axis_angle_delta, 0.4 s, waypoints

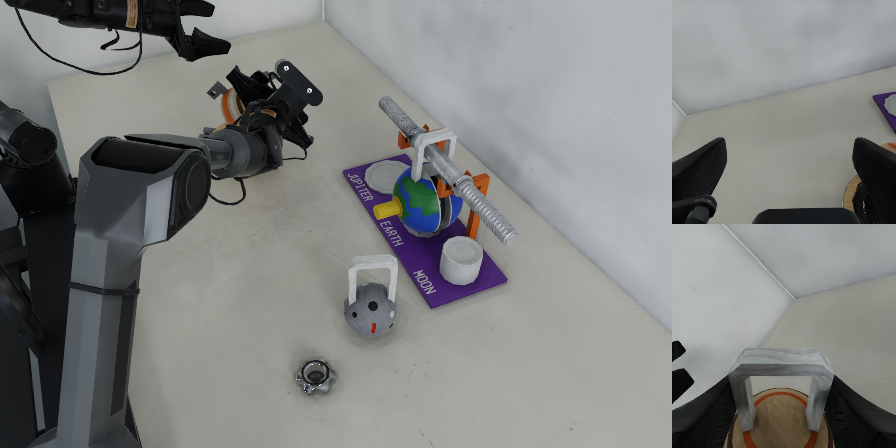R 396 210 173, 49 85 -19, 54 -46 -70, 62. L 345 366 231, 92 1 -39, -9 -97 -22, 98. Camera 126 -558 669, 31 64 -71, 89 -45 -1

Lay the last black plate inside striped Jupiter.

right position: -2.8 2.5 -0.6; rotation: -0.68 -0.73 -0.04 21.1; gripper: 2.1
left position: 0.0 0.1 0.5; rotation: -0.32 -0.93 0.19 1.0; gripper: 10.0
